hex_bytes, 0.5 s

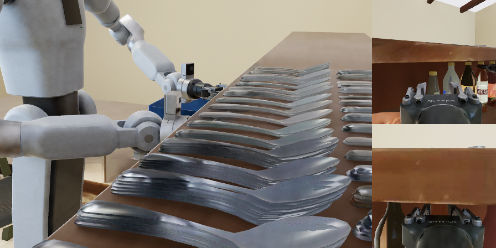R 189 249 696, 95 -7 -29, -29 1 -96, 36. L 153 264 1117, 65 -7 -76, -76 0 -65, 51. Camera 494, 0 31 95, 100 0 0

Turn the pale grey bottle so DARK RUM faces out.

7F68227FBC487F8855FFF8008008008008008007DE
